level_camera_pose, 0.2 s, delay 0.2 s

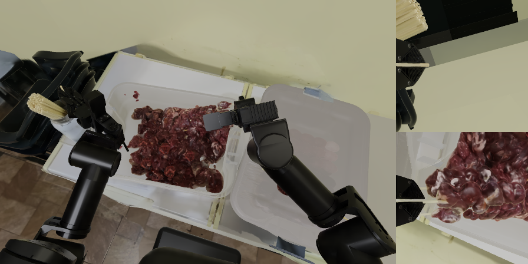R 145 653 394, 3 84 55, -21 -53 82, 3. L -456 585 431, -78 -7 62, 58 28 76, 4. Camera 862, 0 90 43, 100 0 0
R536663348503584555479447582003 L386646358422493562558528576004

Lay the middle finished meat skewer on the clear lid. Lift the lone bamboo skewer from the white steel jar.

R553643344485581557509444582000 L387632362422492562558527577000
